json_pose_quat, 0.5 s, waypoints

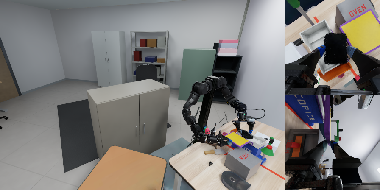R 315 -157 161, 73 69 -1, 1 -1 100, 8. L 340 9 181, 51 -39 -77, -60 -80 0, 65. Camera 590 -1112 843, -76 52 -39, 56 83 0
{"right": {"position": [0.315, -0.157, 0.161], "rotation": [0.275, 0.286, 0.649, 0.650], "gripper": 0.008}, "left": {"position": [0.340, 0.009, 0.181], "rotation": [0.108, 0.892, -0.298, 0.323], "gripper": 0.065}}

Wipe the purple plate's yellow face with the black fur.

{"right": {"position": [0.316, -0.158, 0.162], "rotation": [0.278, 0.287, 0.647, 0.649], "gripper": 0.000}, "left": {"position": [0.340, 0.029, 0.179], "rotation": [0.107, 0.894, -0.294, 0.319], "gripper": 0.058}}
